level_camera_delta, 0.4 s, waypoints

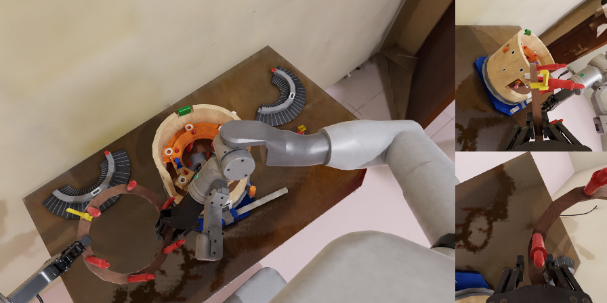R -131 707 182, -56 73 -39, -78 -62 -5, 30. L -264 604 145, 54 31 79, 62 -78 -12, 11. Camera 901, 0 88 48, 100 0 0

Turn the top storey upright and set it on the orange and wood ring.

R502497502500500500503 L500500500500500500489
